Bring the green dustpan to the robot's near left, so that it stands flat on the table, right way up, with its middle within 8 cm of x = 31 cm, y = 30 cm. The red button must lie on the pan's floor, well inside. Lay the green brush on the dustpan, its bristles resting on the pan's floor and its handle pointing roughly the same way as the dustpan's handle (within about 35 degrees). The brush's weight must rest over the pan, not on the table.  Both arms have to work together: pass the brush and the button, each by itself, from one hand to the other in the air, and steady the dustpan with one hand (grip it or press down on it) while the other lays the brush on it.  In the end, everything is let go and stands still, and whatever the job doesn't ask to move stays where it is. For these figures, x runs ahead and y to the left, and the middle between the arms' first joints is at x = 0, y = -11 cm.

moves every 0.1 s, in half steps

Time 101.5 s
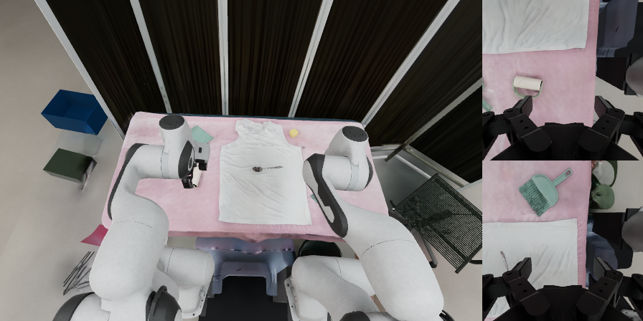C560 R582723346499600497494497400085e575636231 L459722356503600499496499400085e450635240

R523518498500488500461 L492514526500492500460
R548536495500476500461 L483528550500484500460
R555542495500472500464 L479532556500482500463
R568552500500470500473 L472542570496476502473
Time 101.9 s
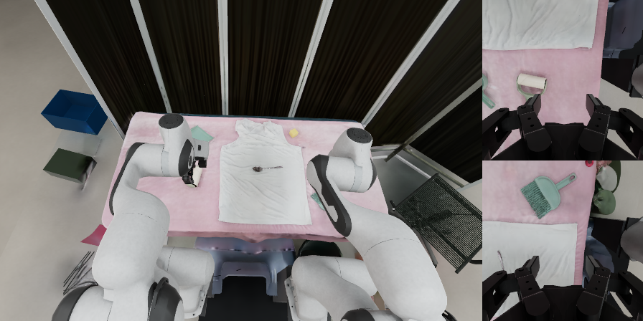C560 R587725346499600497504497400060e576636231 L457724361503600500501500400058e451633244

R573554506502466499482 L470546579496472502482
R578556513502462499490 L469548591496470502492
R559544508502472499500 L477538570496478502500
R559544513500472500500 L476538573496478502500
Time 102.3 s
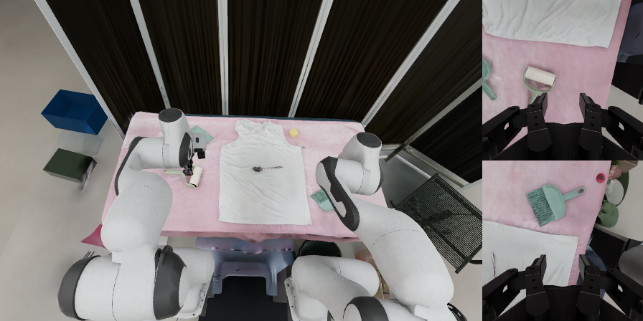C560 R596731347499600497519498402046e578634235 L454730371502600500512500401045e452630257

R563544517500468500500 L474538578496474502500
R574548521502464499500 L467542587498470501500
R560538516499472498500 L474534569498478501500
R564538519499472498500 L473538572496478502500
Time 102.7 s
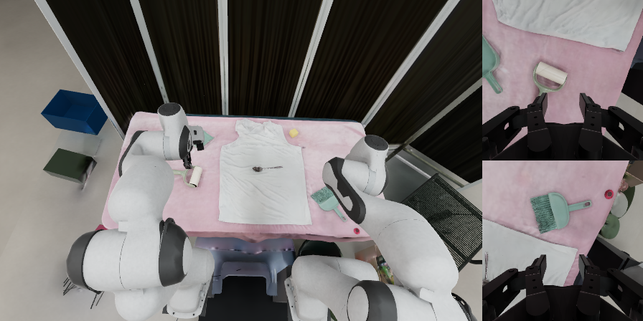C560 R604736349498600498533498406046e580632241 L451734381502600500523500403045e452628269

R568538524499468498500 L473540576496476502500
R579542530501464497500 L470542588498472501500
R563534522499474498500 L474534569498478501500
R565536521499472498500 L472538574498476501500
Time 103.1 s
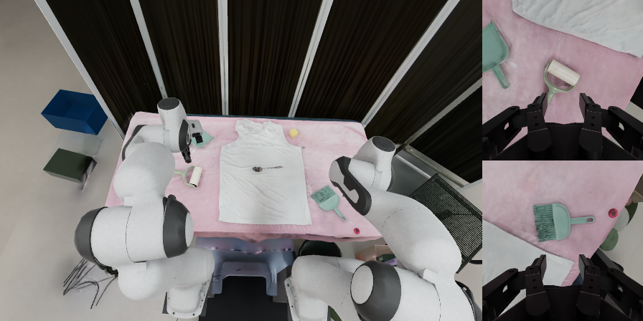C560 R613740352499600498546499411046e582630247 L447739390502600500533500406045e452628281

R569538521499468498500 L472542579498474501500
R579544523499464498500 L468544589498470501500
R563536517499472498500 L475538571498478501500
R564540515498470496500 L474542573498478501500
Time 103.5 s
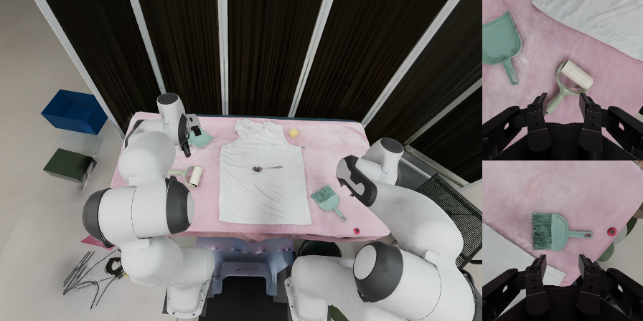C560 R622745353498600499558500419046e585629255 L444743400502600500543499410045e451630292

R567544511498466496500 L472544579498474501500
R575550510498462496500 L470548588498470501500
R558540507499472498500 L475538571498478501500
R558544498499472498500 L474544573498478501500
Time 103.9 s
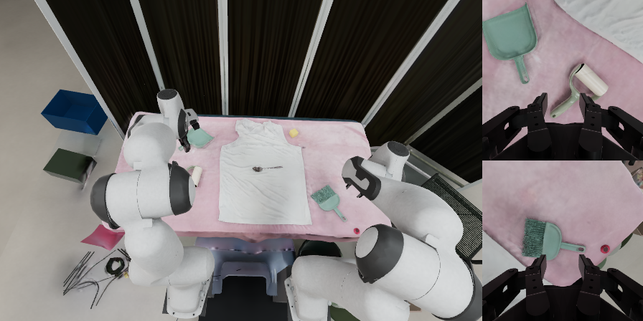C560 R631750353499600499570500428046e587628261 L440748409501600500553499415045e450633303

R557548490499468498500 L474548578500474500500
R562554481501464497500 L470552588500470500500
R546542486501472497500 L477542570500478500500
R539544474499472498500 L478548572500476500500
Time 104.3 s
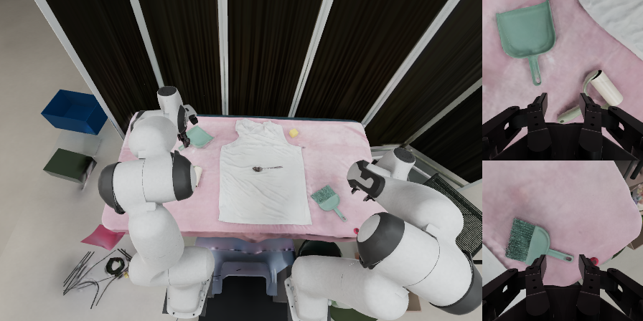C560 R639756351500600499579499439046e589629266 L437753419500600500561500421045e450638313

R533548461500468500500 L478554576500474500500
R533554447502464499500 L475560584500470500500
R524546456502472499500 L481550568499478498500
R518546448502472499500 L483562563499480498500
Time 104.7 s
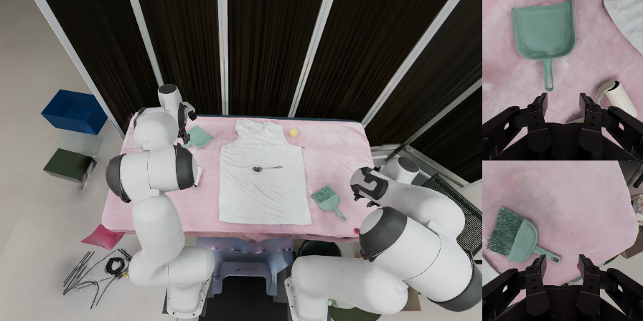C560 R643762345499600499587500451046e590629268 L434759427499600500569500428045e449644322

R516546440502466499500 L484574560499480498500
R516550429502462499500 L484582560501480497500
R513554417502460499500 L487566550502484499500
R509556414502460499500 L492546535502490499500
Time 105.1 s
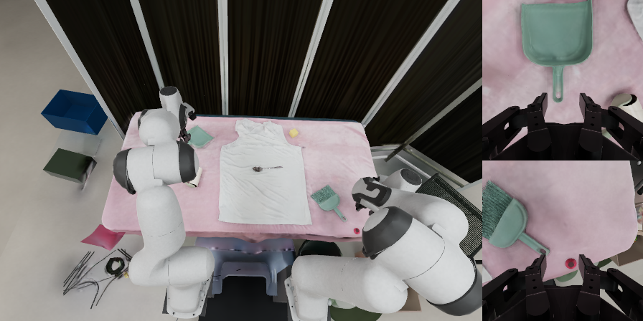C560 R646768335499600499594501467046e591629267 L432768433499600499574500432045e448650329

R505552419502462499500 L496524524501492497500
R500538443504472498500 L499508516501494497500
R499538454503478497500 L499504512501494497500
R499536465503482497500 L497504508501494497500
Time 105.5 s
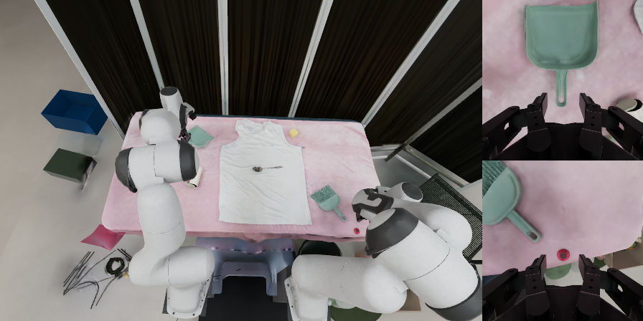C560 R646773327499600500598501480046e592629266 L432769435500600500575500433045e448652331

R498538466501486497500 L497508503
R500538467499488498500 L498508501
R500534471499490498500 L498508501
R500530476500492500500 L501504502
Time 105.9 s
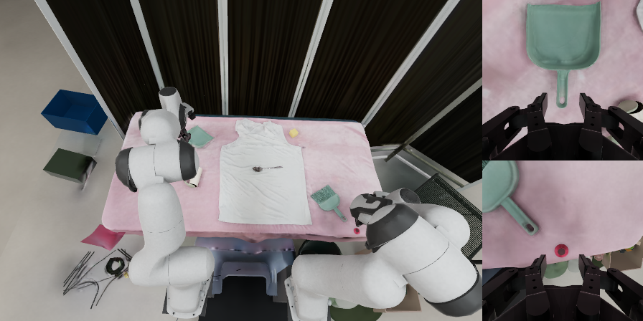C560 R646777323500600499599500485046e593629268 L431771436500600500576500435045e448652332

R500526480502492499500
R498526481502494499500
R497526484502494499500
R495524485
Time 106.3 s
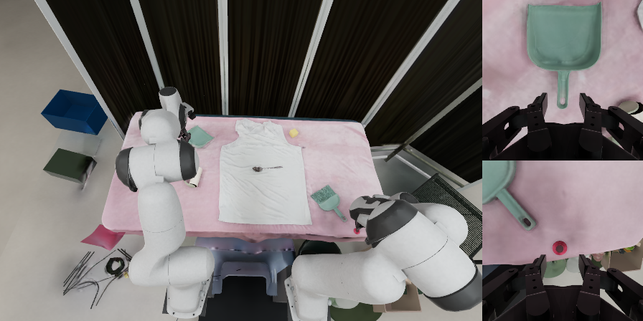C560 R647779321499600500599500487046e593629270 L431771436500600500576500435045e448653332

R495518489
R496514491
R496510495
R496510495
R496510495
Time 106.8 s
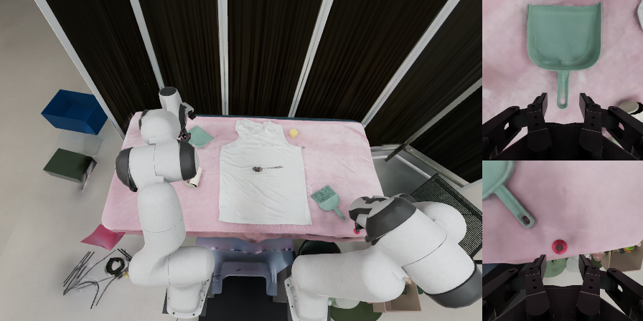C560 R647780320500600499599500488046e594630271 L431771436500600500576500435045e448653332

R496510495
R496508495
R497506497
hold
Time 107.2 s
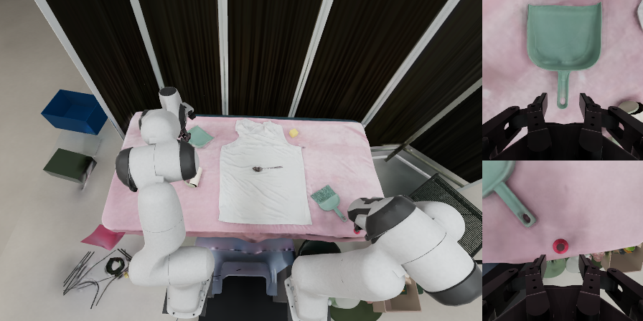C560 R646781320500600500599500489046e594630272 L431771436500600500576500435045e448653332

hold
hold
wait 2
R499516507500500500492 L499528498
R497530512500500500492 L499552498
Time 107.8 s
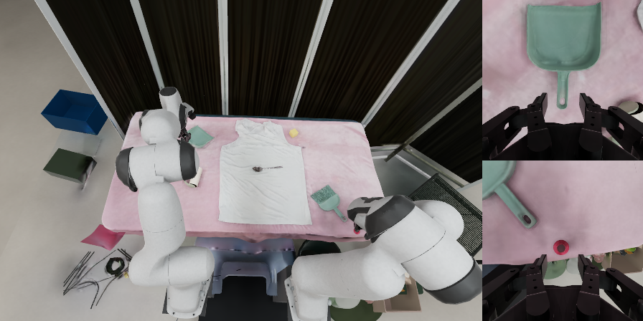C560 R646782320499600501599501488040e594630274 L431771436500600500576500435045e448653332

R497538512497498499494 L499564498
R498542505495496498500 L500570500
R502538504494496496500 L501564502
R505532506495498498500 L502554504
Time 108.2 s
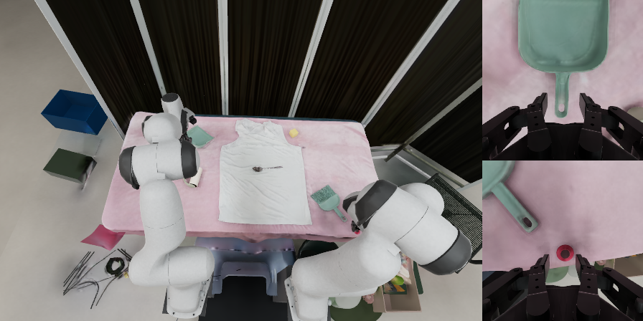C560 R644787321499600502599501488037e593631285 L431780435500600499576499435045e448656335

R508522507 L502536504
R510516507 L502528505
R510514507 L501524506
R506512508 L501524506
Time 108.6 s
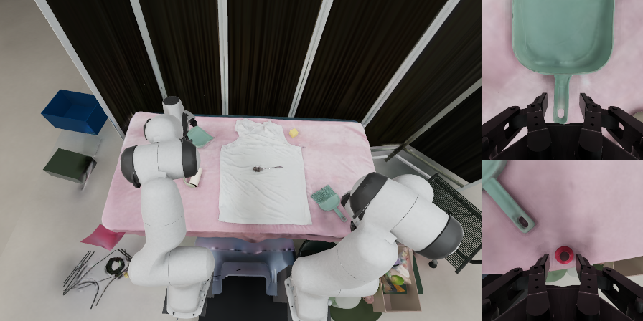C560 R645790321500600500599500488037e593633291 L431784435500600499576499435045e448658337

R504512509 L501524506
R505510511 L501520506
R505510511 L501514506
R505510511 L501510506
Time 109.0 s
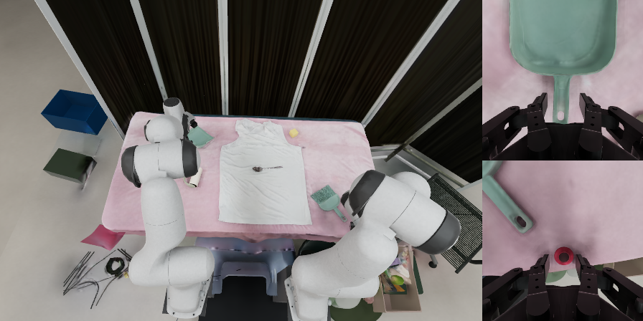C560 R645791320500600500599500488037e593634293 L431786435500600499576499435045e447659337

R503510512 L501508508
R503512512 L501506508
R503512512 L501506508
R503508512 L501506506
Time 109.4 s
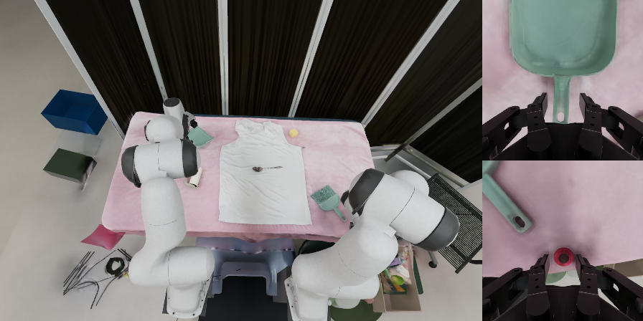C560 R645792320500600500599500488037e594635294 L432786435500600500576500435045e448659338

R503508512 L500506504
R503508512 L500504504
R503508512 L499502503
R503508512
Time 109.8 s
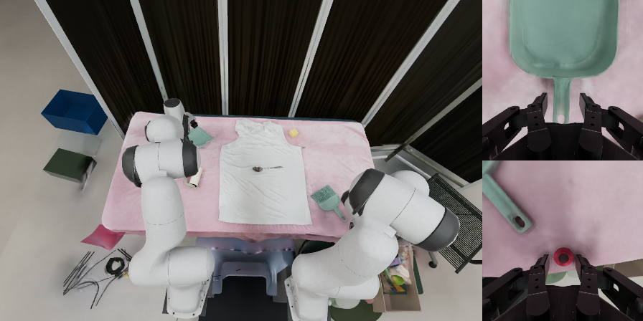C560 R645792320500600501599500488037e594635294 L432787436500600500576500435045e447660338

R503508512
R503508512
R503508512
R503508512
R503508512
R503508512
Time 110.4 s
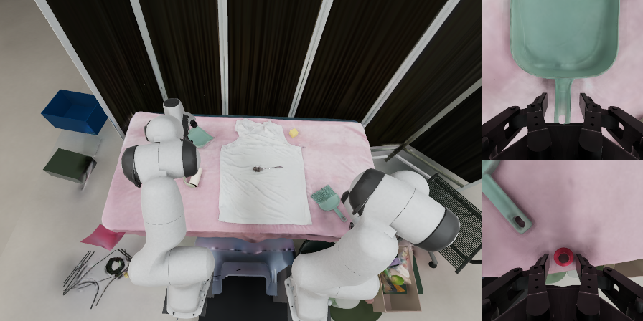C560 R645792320500600501599500488037e594635294 L432787436500600500576500435045e447660338

R503508512
R503508512
R503504512
R503502512
R503502512498498501463 L500500500498500501460
R503502512498498501463 L500500500498500501460
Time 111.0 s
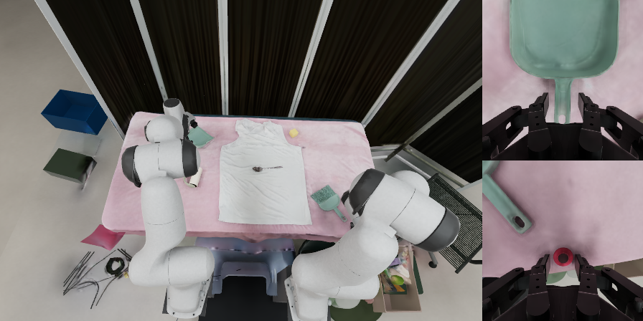C560 R645792320501600501599500488031e594634294 L432787436500600500576500435037e447660338

R501500511498498501465 L500500500498500501460
R496498511496498502473e498500501 L500500500498500501468
R496500511497498503474 L499500498498500501475
R496500511499500503474 L499500498498500501475
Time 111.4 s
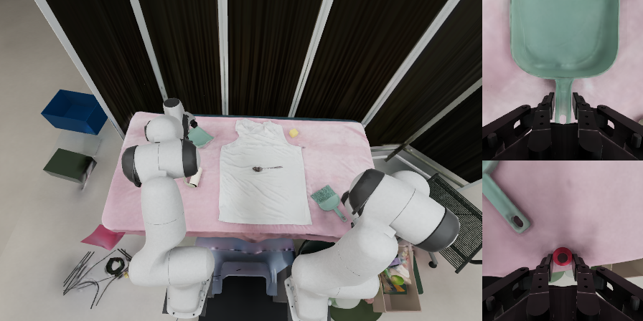C560 R646792320501600500599499490026e593634294 L432787436500600500576500435025e447660338

R495500509 L499500498498500501475
R495500509
R495500509
R495500509
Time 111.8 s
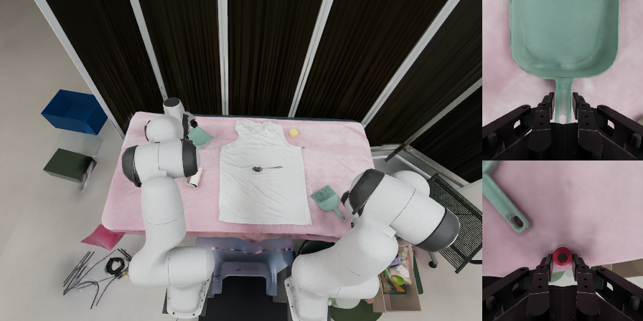C560 R646792321501600500599499490026e593634294 L432787436501600500576499435025e447660338

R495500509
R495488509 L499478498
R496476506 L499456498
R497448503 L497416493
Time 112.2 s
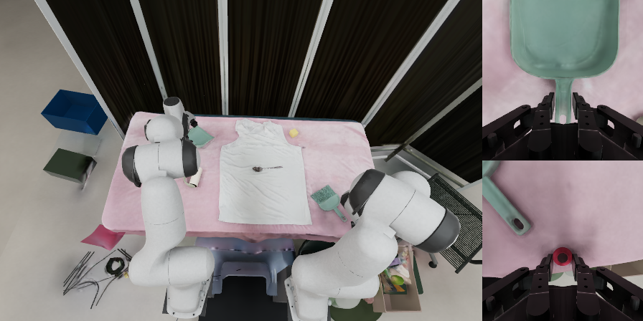C560 R646791321501600498600498490026e593634292 L432785436501600499576499435025e447659337

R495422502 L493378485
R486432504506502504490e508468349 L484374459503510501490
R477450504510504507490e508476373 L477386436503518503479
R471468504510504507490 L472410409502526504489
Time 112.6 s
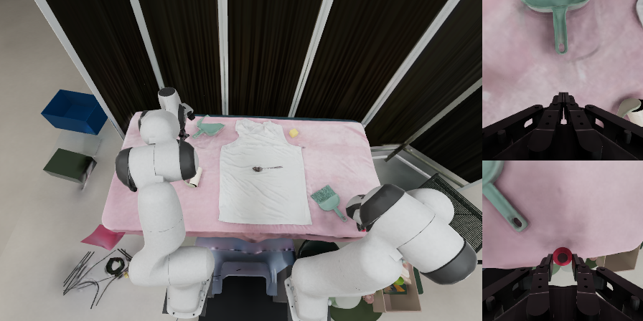C560 R649783321503600497599497490026e594631280 L430770435501600500572499431002e447652331

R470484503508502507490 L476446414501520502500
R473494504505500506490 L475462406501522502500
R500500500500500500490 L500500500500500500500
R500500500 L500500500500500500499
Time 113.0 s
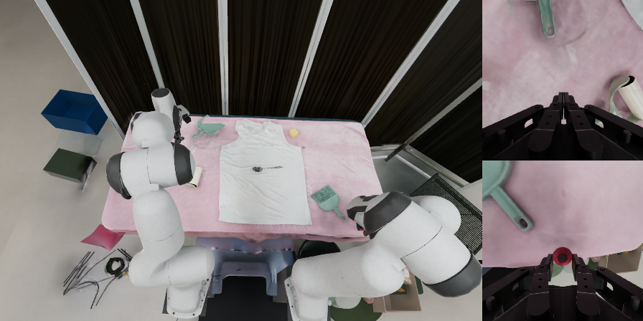C560 R647782322502600499599498489026e594630275 L427765428501600499568499426001e447646325

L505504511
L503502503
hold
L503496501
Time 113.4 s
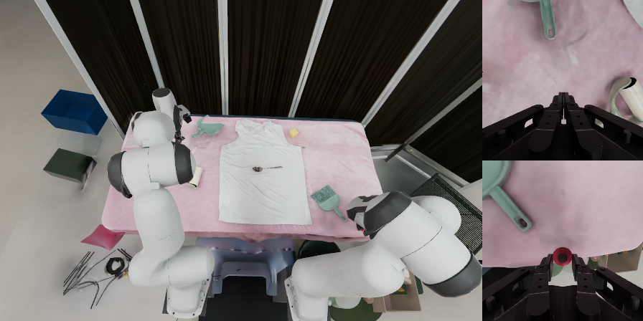C560 R647782321502600498599498489026e594630275 L428766428501600499567498426001e447647326

L503496501
L520490524501492502540
L537482547501486502540
L537484547501488502540
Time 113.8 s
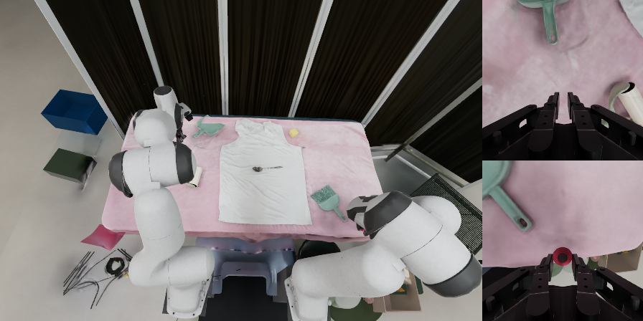C560 R647782321502600498599498489026e594630275 L430764431501600499569499428018e447648327

L543488562501486502531
L544492568501482502522
L544496572501482502514
L547502580501482502505
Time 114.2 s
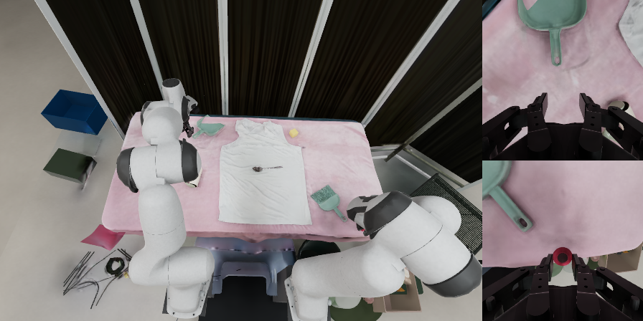C560 R647782321502600498599498489026e594630275 L438762440501600500574499432045e450652331

L548508581501482502500
L544512577501484502500
L532512560501488502500
L522520549501490502500
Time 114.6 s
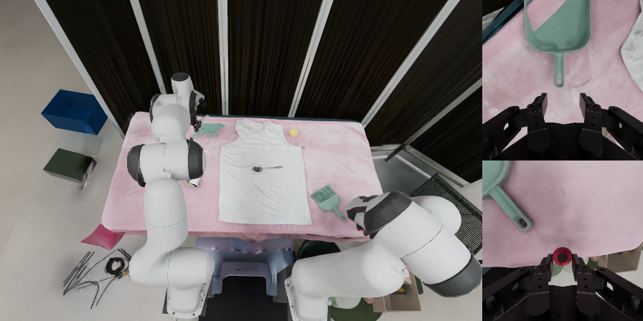C560 R647782321502600498599498489026e594630275 L445763449500600500577500437046e452658337

L515526537500492500500
L510528533
L510526526
L511522524
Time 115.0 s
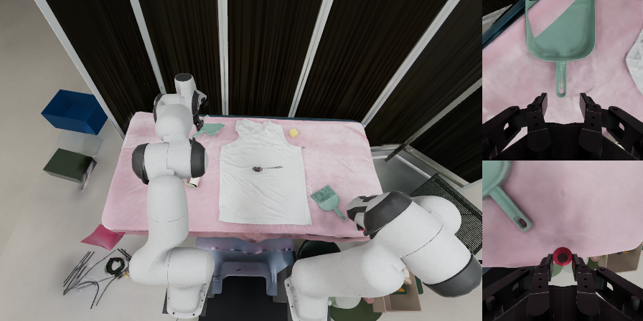C560 R648782321502600498599498489026e594630275 L446767453500600500578500437046e453663340

L512518521
L511514519
L511514519
L510514517
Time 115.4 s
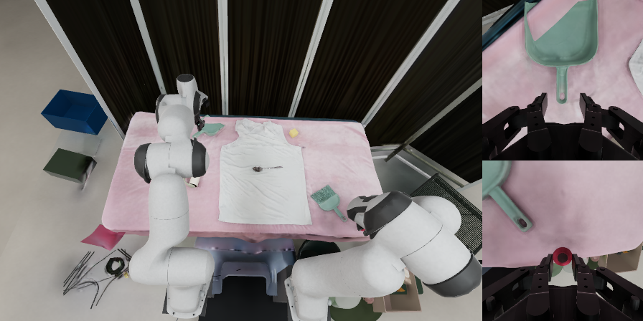C560 R648782321502600498599498489026e594630275 L447770455500600500578500437046e453665342

L509510516
L508506512
L506502508
L505500506
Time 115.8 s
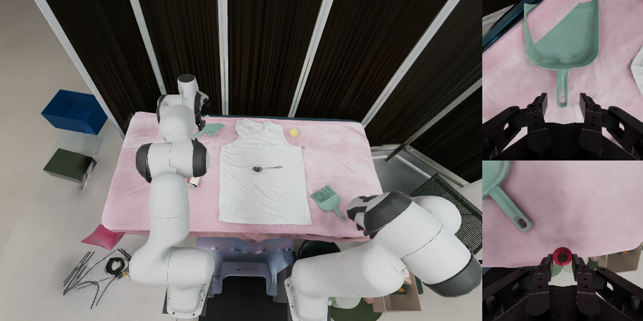C560 R648782321502600498599498489026e594630275 L448771456500600500578500438046e453667343

L505498506
L504498505
L503500503
hold
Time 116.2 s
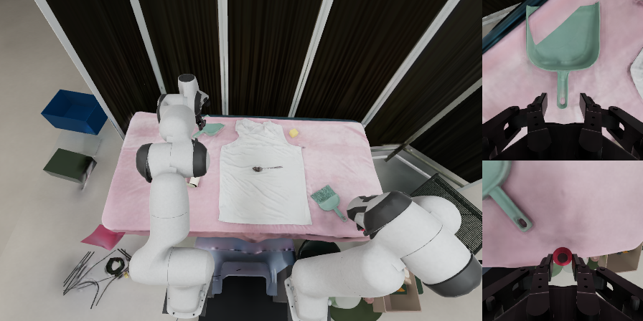C560 R648782321502600498599498489026e594630275 L448770456500600500579500439046e453667343

hold
hold
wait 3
L498524501
L498546501501498502500
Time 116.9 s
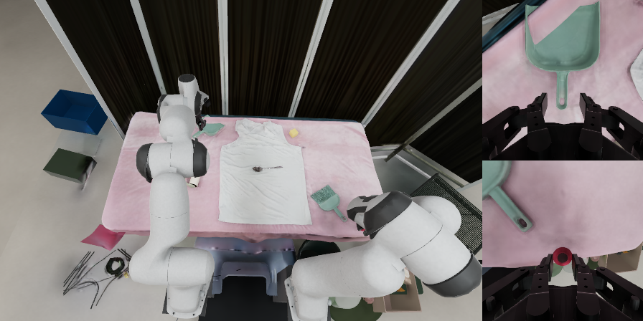C560 R648782321502600498599498489026e594630275 L448772456500600500579499439046e453668344

L498560501
L500552504
L500546504503498501500
L499536507
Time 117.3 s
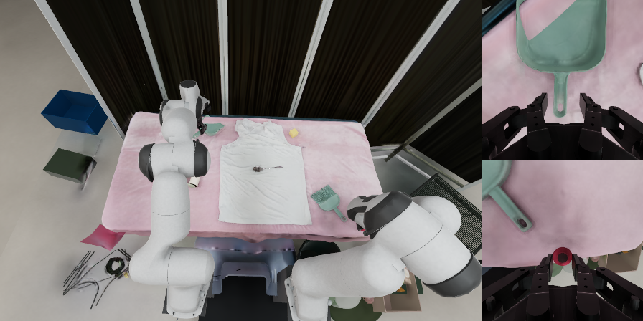C560 R648782321502600498599498489026e594630275 L448780455500600498580499440046e454671346

L499530507
L498526510
L498520510
L498518510
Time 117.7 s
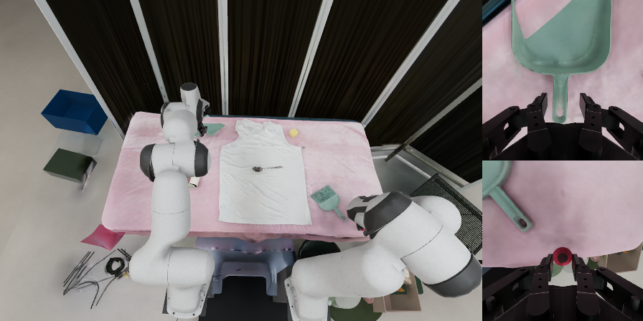C560 R648782322502600498599498489026e594630275 L448784455500600498580499440046e454673347

L498518510
L498518510
L499520507
L499516507
